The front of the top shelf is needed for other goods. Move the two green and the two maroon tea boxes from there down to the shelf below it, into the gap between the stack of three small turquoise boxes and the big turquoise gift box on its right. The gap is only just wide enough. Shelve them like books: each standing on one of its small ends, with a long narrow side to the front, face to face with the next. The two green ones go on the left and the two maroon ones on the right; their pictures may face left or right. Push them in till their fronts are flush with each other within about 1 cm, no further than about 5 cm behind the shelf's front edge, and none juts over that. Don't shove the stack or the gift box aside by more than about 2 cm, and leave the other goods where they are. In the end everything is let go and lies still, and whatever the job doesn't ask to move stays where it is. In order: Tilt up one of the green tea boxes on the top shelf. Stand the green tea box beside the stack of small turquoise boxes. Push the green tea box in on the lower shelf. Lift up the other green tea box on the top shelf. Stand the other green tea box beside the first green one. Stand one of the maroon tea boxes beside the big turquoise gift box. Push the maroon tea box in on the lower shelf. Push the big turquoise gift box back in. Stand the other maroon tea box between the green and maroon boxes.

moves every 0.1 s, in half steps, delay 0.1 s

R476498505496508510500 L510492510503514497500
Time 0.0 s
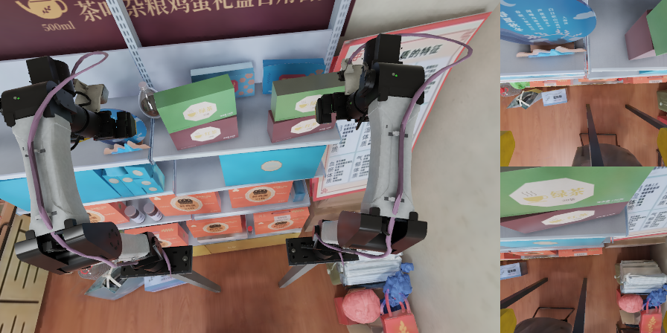C562 R559636355497588548600500506094 L411638348498590543600498509094

R454496511492514520500 L520482519505526494500
R430492516488522530500 L532472530508540491500
R417486518486530536500 L539464537511550488500
R439488509490526529500 L533474523508540491500
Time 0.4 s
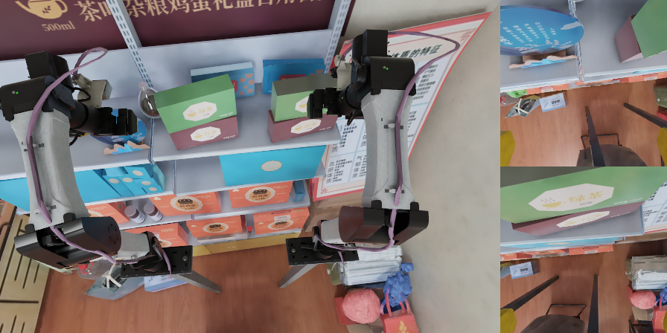C562 R552636358493589545600508502094 L414636351505590544600496498094

R437488506487528532500 L536476520507542490500
R429488505484532534500 L539476520508544488500
R441486507488526530500 L532476519508536491500
R431488506487526532500 L536478520510540490500
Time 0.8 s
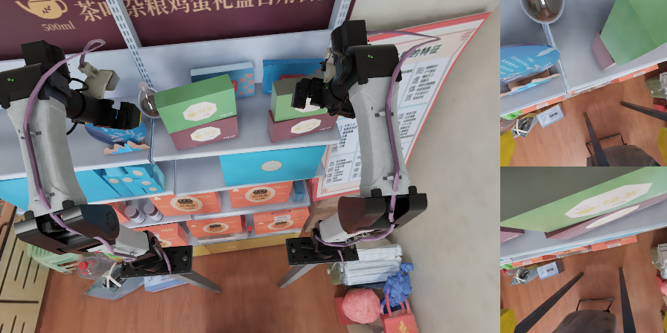C562 R541634360486590541597520490094 L418633355517587546597492478094

R427488505484530534500 L540478521511544488500
R439486506488524527500 L535478519511538488500
R429486508485526530500 L539482523514540488500
R427486508483530533500 L543482524515544487500
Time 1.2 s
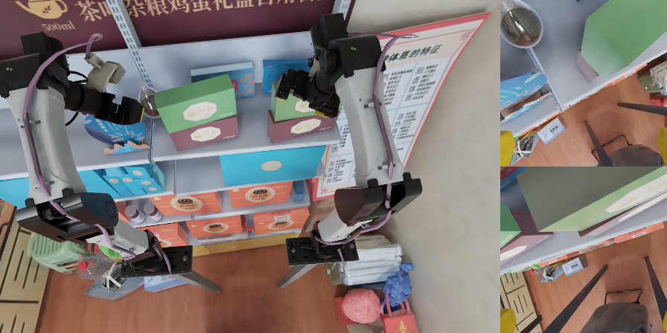C562 R532633362479590539593531479094 L421631359527585546592490463094

R437484506485524527500 L537482521515536490500
R431486506483526530500 L540482527517538488500
R427484508481530532500 L546482530519542488500
R437486506484524526500 L542482526518538490500
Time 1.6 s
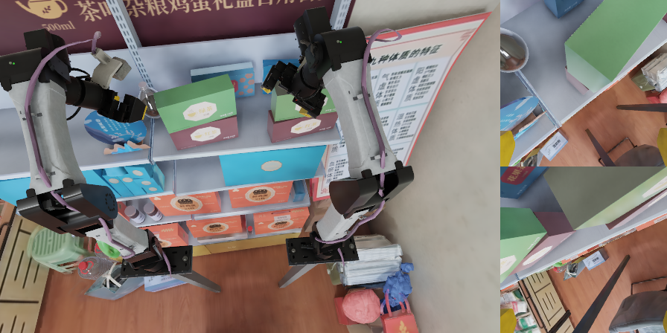C562 R522631364472589536585540466094 L425630362537581545585489449094

R429486505481526529500 L545484528519540488500
R425484507480528530500 L546484530521542487500
R436484503484524526500 L540482527519536488500
R429484505484524529500 L543486530521538487500
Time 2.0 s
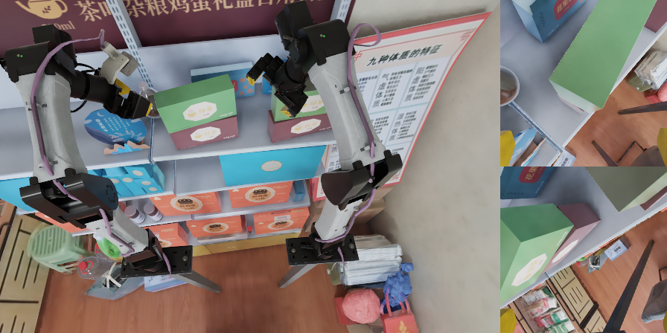C562 R510629366464587533573549452094 L430629368550575543573491432094

R425484509483528530500 L546488530522542485500
R434482512488524527500 L542486526521536487500
R428482518487524529500 L546494527519538485500
R434482518487524529500 L546496524519536485500
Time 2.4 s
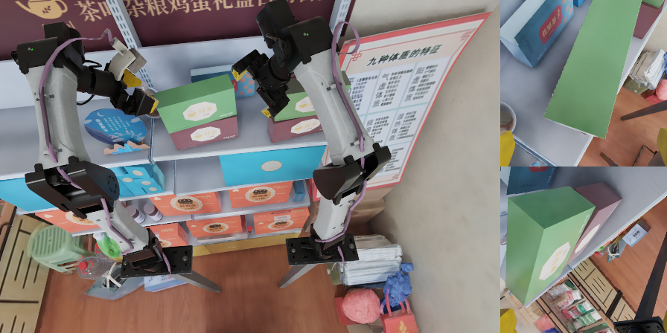C562 R500628366457585531561552441094 L435630372560570539560494420094

R430480519490522529500 L545498526519536485500
R447486513491516522500 L535494519515528487500
R455486513494514519500 L530496515514524488500
R462484514495514517500 L530496512514522488500
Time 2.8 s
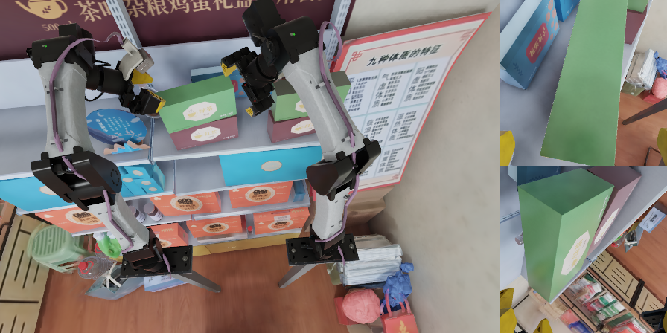C562 R491627368452582530550554432094 L439632376567566534548496412094

R461484513495512517500 L531498510511522488500
R462486511496510516500 L527502512508520488500
R465488511498508514500 L523504511507518487500
R469490509498506511500 L522500509505516489500
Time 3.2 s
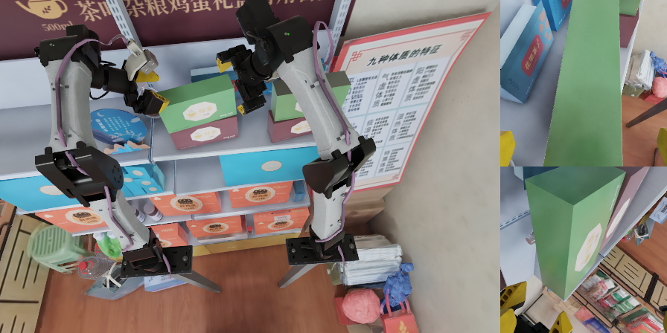C562 R487625369449580531542555428094 L442633377572563531540499409094

R469490509498506511500 L523496505507514490500
R469490509498506511500 L523496505505514489500
R473492508499504510500 L523496502505512489500
R479490508500502508500 L517496502502510489500
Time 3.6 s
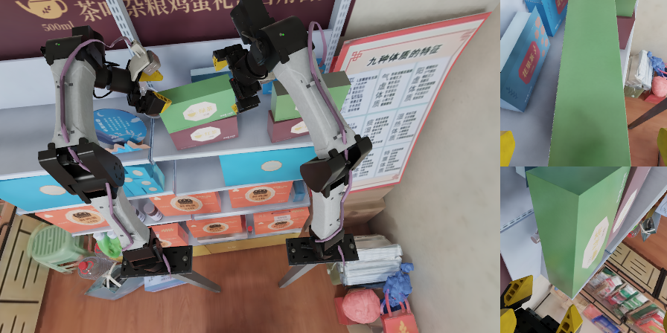C562 R484625370447579531538555425094 L444634379574561529536501407094

R485490508502502507500 L513496501501506490500
R486492506502500507500 L511496500500506492500
R487494505 L511496500500504492500
R489494503 L511496500500504492500
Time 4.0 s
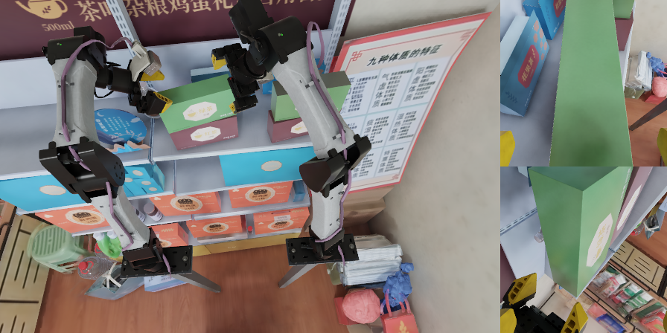C562 R483624370446578532535555424094 L444634379575560528534502406094

R490498502 L510496498498504493500
R493500502 L507498498498502496500
R496500502 L504498498
L501496499
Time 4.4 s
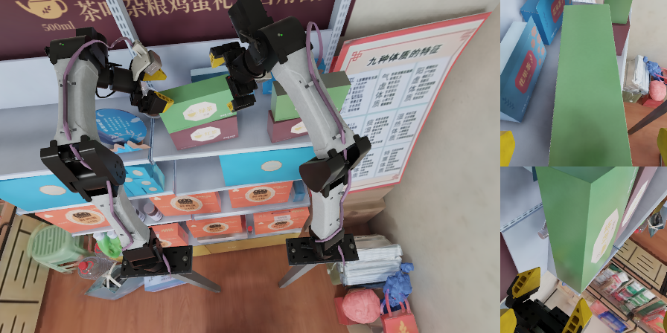C562 R482623371444577532535557425094 L446634379577558527532501405094

L500496497
L500496497
hold
hold
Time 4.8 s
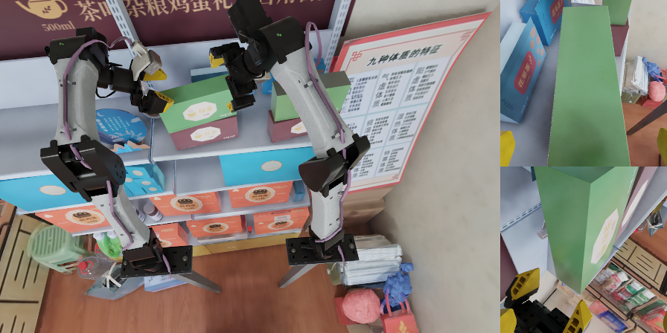C562 R482624371444577532535556425094 L446634379577557526532500405094

L503528500
L504556501
L506556500
L503544506507500501500
L500526508514498502500
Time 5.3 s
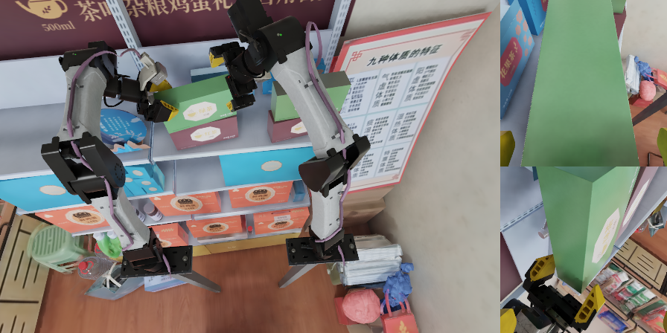C562 R481624371444576532534557425094 L447644378578558522532494405094

L500516503513498504500
L501502501511498502493
L500490503511498502493
L500486500509498503500
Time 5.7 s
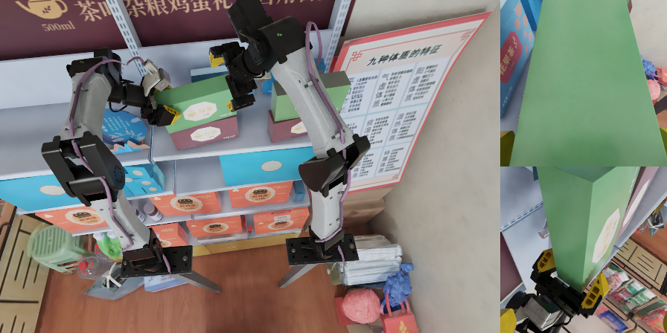C562 R481624371444576532534557425094 L447649379578558524531496405090

L498488496507498501500
L500488494506498503500
L500488494
L500488494504500501490
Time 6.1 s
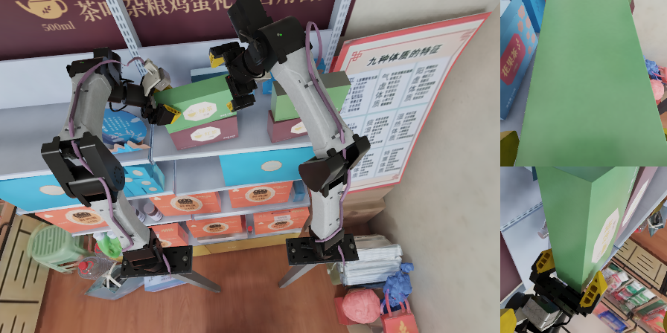C562 R482624371444577532535556425094 L447648379578557525532498405088

L500494497501500501490
L499502499500500500494
L499504499
L499504499
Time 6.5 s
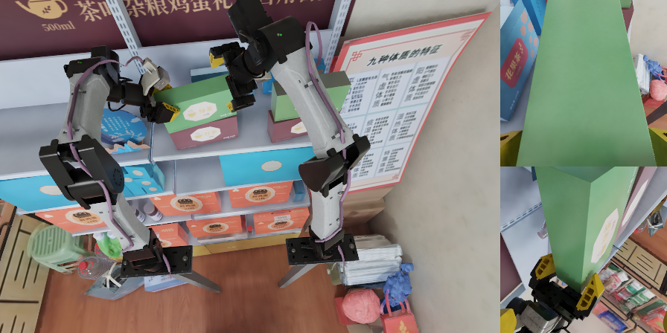C562 R482624371444577532535556425094 L447647379578557526532500405078

hold
L499500501501500501460
L499500501501500501460
L499500501501500501460
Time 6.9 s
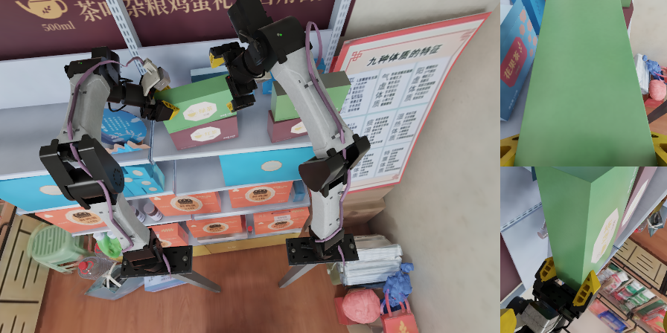C562 R482624371444577532535556425094 L447647379578557526532500405057

L500500500500500500460
L500500500500500500460
L500500500500500500460
L500486500
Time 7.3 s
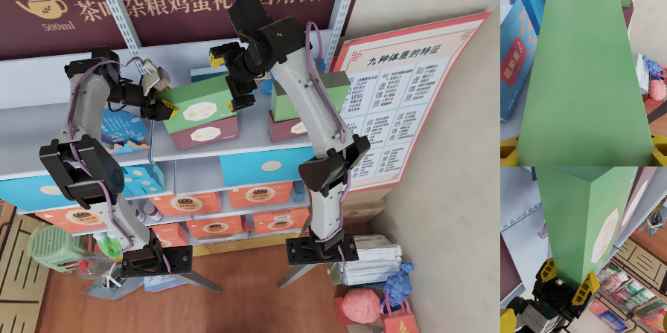C562 R482624371444577532535556425094 L447647379578557526532500405055

L500472500
L500454500
L500442500
L501460501
L503490500493500496490
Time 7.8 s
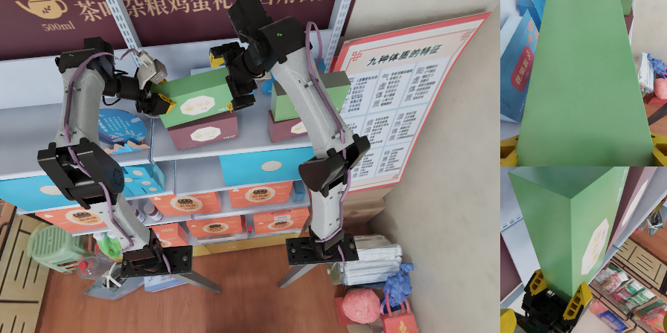C562 R482624371444577532535556425094 L447639379576558529532504405055

L504512501490500496490
L503514506490500496490
L502514507493500496490
L502514507493500496490
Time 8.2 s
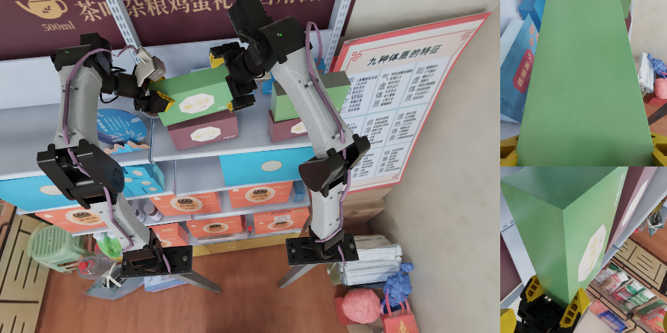C562 R482624371444577532535556425094 L447638378576558528532504405055

L502508507496500496490
L502502504
L503496500
L503494500
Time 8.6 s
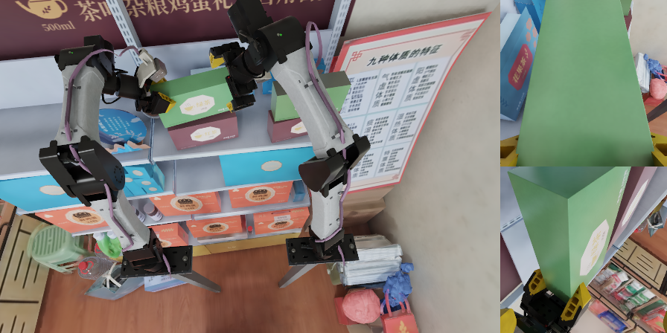C562 R482624371444577532535556425094 L447640379577559527532500405055

L503492500
L503494500
L503494500
L503494500
L503494500
L503494500
L500496500
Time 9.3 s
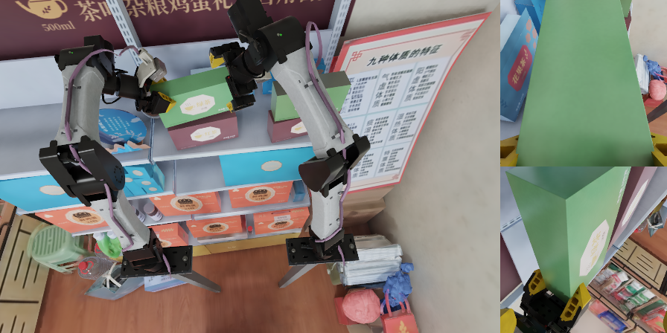C562 R482624371444577532535556425094 L447640379577558526533500405055

hold
hold
hold
L496484510511494505490
L494468519523488508490
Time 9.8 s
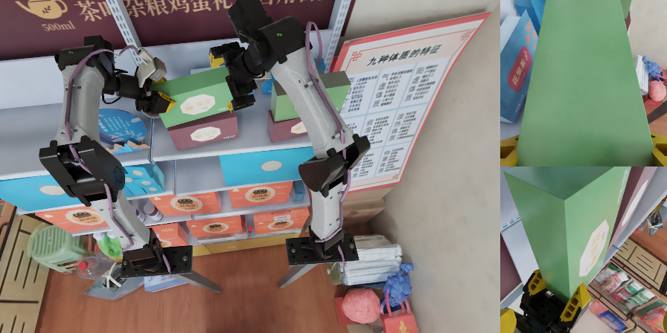C562 R482624371444577532535556425094 L447639379577557527533500405055

L491454527536482514490
L488444527546480518490
L491452522553480525490
L489466517556480528490
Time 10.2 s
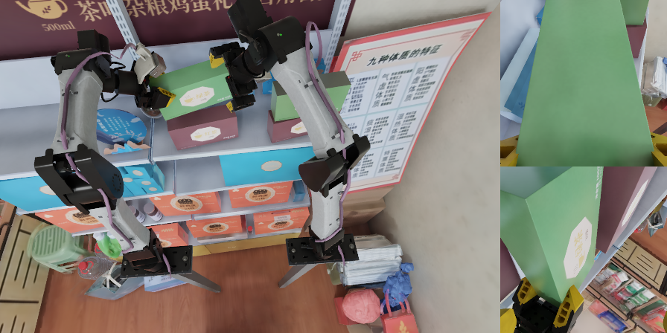C562 R482624371444577532535556425094 L447634381574555539538514408055

L490496490552484527490
L488512472550488525490
L486516465546492524490
L482506469543494521490
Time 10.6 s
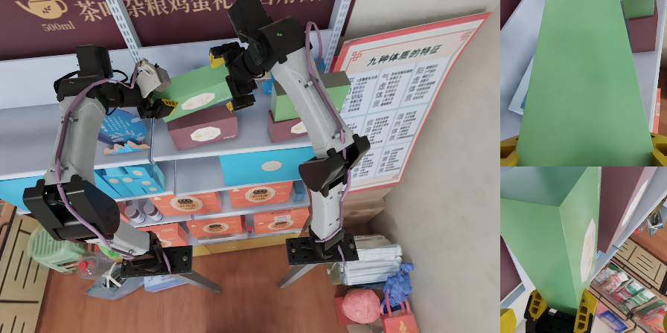C562 R482624371444577532535556425094 L448636374569552551539532414055

L480498481539496517490
L478500485533496515490
L477502489527496512490
L477500492523496511490
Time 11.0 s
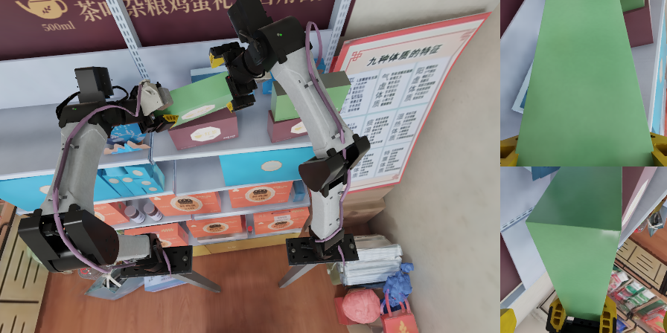C562 R482624371444577532535556425094 L448639367567549556537543418055

L481496494522496509490
L484494493520498508490
L484496493520498508490
L484498493519498506490
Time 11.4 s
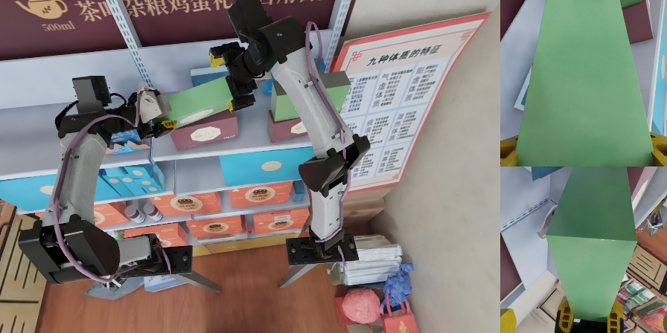C562 R482624371444577532535556425094 L448640365567548557536547419055

L483498492517498508490
L484496496516496507490
L487494502516496507490
L487496505513496507490
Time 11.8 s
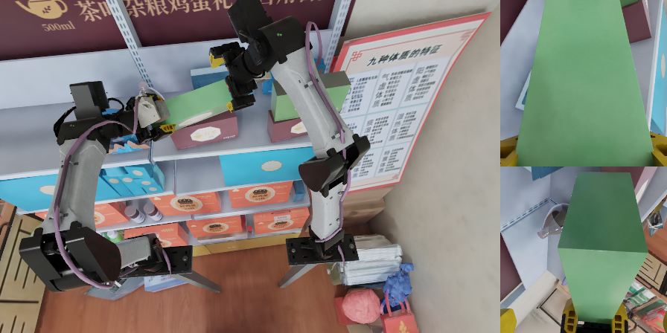C562 R482624371444577532535556425094 L447640362567546558536549421055

L487496507513496507490
L486494509512496508490
L486494509512496508490
L487494507510496507490
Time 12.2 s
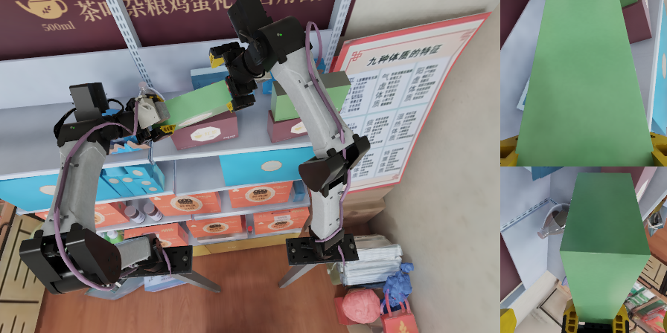C562 R482624371444577532535556425094 L447640362567545559535551421055

L492498506507496504490
L493500504504496504490
L495502506
L496502504
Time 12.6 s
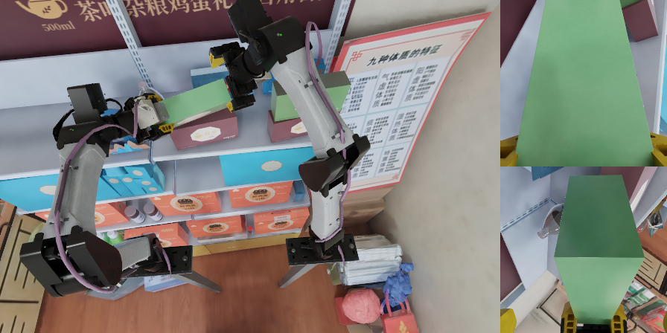C562 R482624371444577532535556425094 L446639363566543561535555424055

L497502503
hold
hold
hold
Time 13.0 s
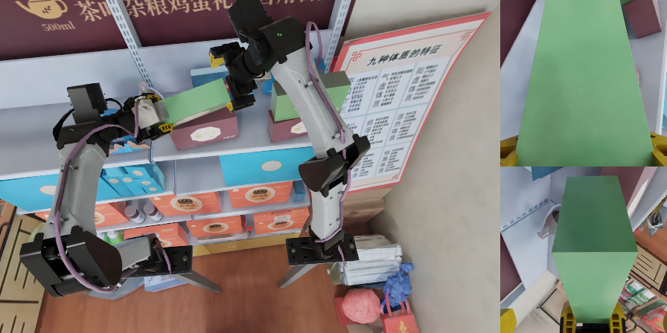C562 R482624371444577532535556425094 L445640363565544562535555424055

hold
hold
R486524506
R474548514499498499500
R458564521
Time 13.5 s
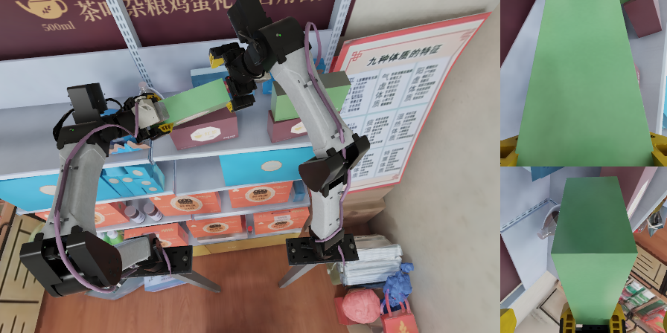C562 R481626371445578531535555424094 L445640363564544562535555425056

R450554524
R450540527509500505500
R454538528507502507500
R470522524506504505493
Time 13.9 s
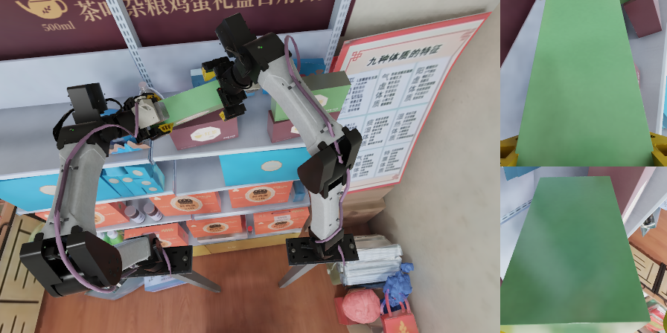C562 R474637373445579528538553424094 L445640363564544562535555425056

R481510518504504504493
R489504512
R493506507
R494508503
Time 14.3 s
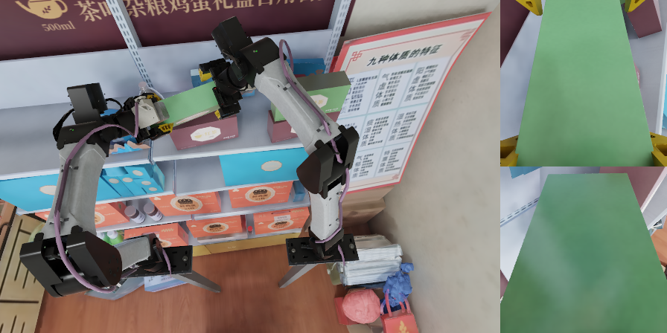C562 R472638375444577530537556425088 L445640363564544562535555424056

R494508503
R496510502499502499489
R499508501499502499489
R500506500499502499494
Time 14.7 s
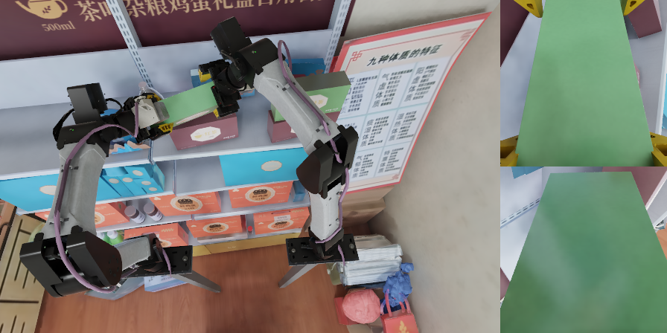C562 R471638376444577531536556425080 L445640363564544562535555424056

R500504500
hold
hold
R500500500500500500460
